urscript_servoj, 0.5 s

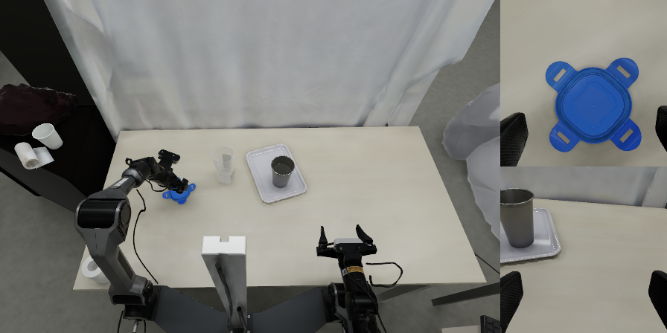R joints -1 0 1 -1 20 -5, 177 -299 178, 95 0 -30, 2 -100 8, 99. L joints 0 104 -64 -15 35 36, 395 265 83, 31 -12 -94, -42 -91 -2, 98. Camera -119 -32 990, 54 1 -84, 1 -100 0
servoj([-0.0259, -0.0043, 0.0113, -0.0226, 0.3515, -0.0832]) # right
rq_move(0) # right
servoj([0.0055, 1.8217, -1.1107, -0.2662, 0.6078, 0.6272]) # left
rq_move(3) # left

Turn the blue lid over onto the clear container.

servoj([0.0117, 1.8323, -1.1044, -0.2732, 0.6154, 0.6320]) # left
rq_move(0) # left
